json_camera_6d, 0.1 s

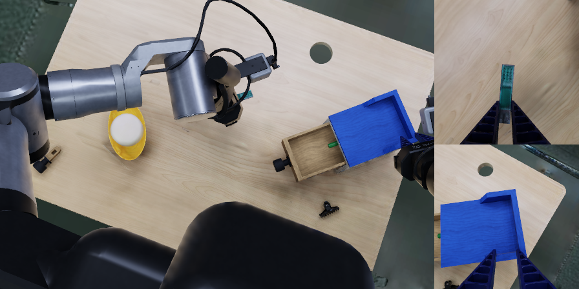R 350 -13 1052, -14 -43 89, 97 -23 4, 26. L 25 -89 1155, 29 2 96, 41 90 -15, 16. Camera 1226, 0 -16 -99
{"right": {"position": [0.350, -0.013, 1.052], "rotation": [-0.191, -0.870, -0.454, 0.972, -0.233, 0.038], "gripper": 0.026}, "left": {"position": [0.025, -0.089, 1.155], "rotation": [0.865, -0.437, -0.248, 0.413, 0.899, -0.145], "gripper": 0.016}}

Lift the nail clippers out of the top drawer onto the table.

{"right": {"position": [0.358, -0.023, 1.062], "rotation": [-0.225, -0.865, -0.448, 0.960, -0.275, 0.047], "gripper": 0.027}, "left": {"position": [0.011, -0.100, 1.166], "rotation": [0.857, -0.456, -0.240, 0.433, 0.890, -0.142], "gripper": 0.002}}
